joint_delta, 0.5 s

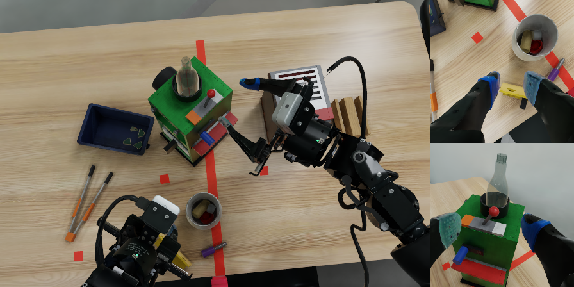R joints 20 44 -37 91 36 26 6, 360 -50 274, 59 80 -9, 81 -58 10, 59. L joints 10 -46 39 129 -23 16 55, 196 84 142, 47 -29 -83, -59 -80 -6, 25. Camera 149 0 813, 26 -3 -96, -10 -99 0

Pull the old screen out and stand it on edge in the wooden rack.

R398562497621300324512501 L542416537500654471350499
